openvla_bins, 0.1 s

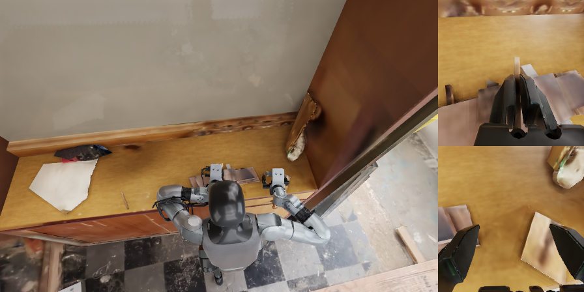R 258 144 1086, 5 -42 91, 100 3 -4, 81. L 11 115 1094, 23 -50 84, 97 8 -22, 6. Camera 1907, -2 -48 -88

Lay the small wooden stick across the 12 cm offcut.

134 131 128 128 133 137 255 135 128 127 125 128 126 0
